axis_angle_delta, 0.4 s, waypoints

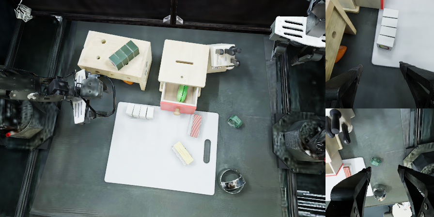R 172 -290 249, -1 -1 -100, -16 -99 1, 41. L 69 182 87, 11 -64 -76, -99 -13 -4, 60. Camera -104 -3 728, 25 2 -97, 8 -100 0

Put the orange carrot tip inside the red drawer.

right position: 0.0 0.0 0.0; rotation: -0.68 0.72 -0.13 0.1; gripper: 4.2
left position: 1.5 1.3 -1.1; rotation: -0.53 0.34 0.78 27.7; gripper: 6.1
